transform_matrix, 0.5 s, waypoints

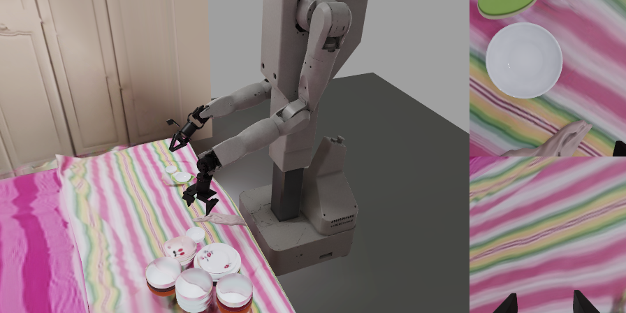R 565 -101 218, 78 25 -57, -5 -88 -47, 35. L 547 246 133, 24 7 -97, 59 -81 8, 89. Base. Camera 889 1558 1315, -29 -77 -56, -93 36 0
right matrix: 0.620 -0.055 0.783 0.565 -0.400 -0.880 0.255 -0.101 0.675 -0.471 -0.568 0.218; gripper: 0.035
left matrix: 0.775 0.586 0.239 0.547 0.587 -0.806 0.072 0.246 0.235 0.084 -0.968 0.133; gripper: 0.089
base: 0.000 0.000 0.000

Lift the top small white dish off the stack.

right matrix: 0.615 -0.094 0.783 0.554 -0.560 -0.751 0.350 -0.033 0.555 -0.654 -0.514 0.180; gripper: 0.036
left matrix: 0.720 0.685 0.115 0.546 0.687 -0.726 0.027 0.255 0.103 0.060 -0.993 0.096
base: 0.000 0.000 0.002
